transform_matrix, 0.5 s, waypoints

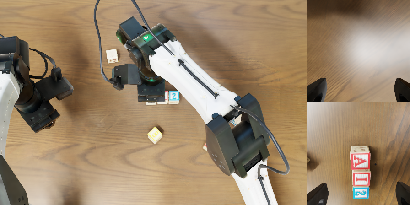R 369 25 94, 2 2 -100, 100 3 2, 69. L 285 298 123, -2 0 -100, -76 -65 1, 69. Camera 37 20 914, 34 0 -94, 0 -100 0
right matrix: -0.026 0.999 0.021 0.369 0.999 0.026 0.018 0.025 0.018 0.022 -1.000 0.094; gripper: 0.069
left matrix: 0.654 -0.756 -0.021 0.285 -0.756 -0.655 0.003 0.298 -0.016 0.014 -1.000 0.123; gripper: 0.069

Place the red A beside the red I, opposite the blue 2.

right matrix: -0.028 0.999 0.018 0.357 1.000 0.028 0.013 -0.007 0.012 0.018 -1.000 0.142; gripper: 0.070
left matrix: 0.656 -0.754 -0.024 0.285 -0.754 -0.657 0.003 0.298 -0.018 0.016 -1.000 0.123; gripper: 0.071
